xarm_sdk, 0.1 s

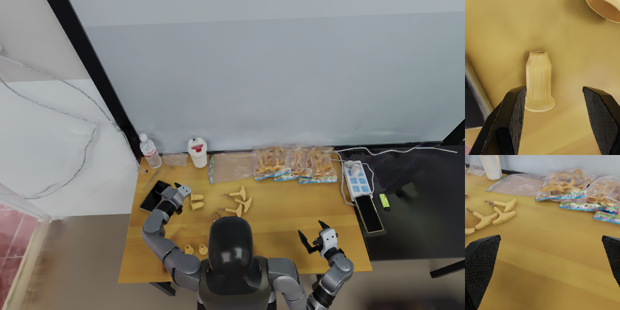R 170 -277 181, 89 38 -26, 39 -92 -2, 82. L 321 249 50, 11 7 -99, -67 -74 -13, 45. Camera -163 -10 1152, 57 1 -82, -2 -100 -2
right.set_servo_cartesian([170.4, -276.9, 181.2, -175.9, -74.8, 19.0])
right.set_gripper_position(850)
left.set_servo_cartesian([320.8, 248.9, 49.5, -172.7, -2.2, -42.5])
left.set_gripper_position(467)

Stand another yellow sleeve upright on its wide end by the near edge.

right.set_servo_cartesian([170.4, -276.9, 181.3, -176.0, -74.8, 19.1])
left.set_servo_cartesian([330.6, 253.7, 60.6, -171.2, -1.5, -41.5])
left.set_gripper_position(477)
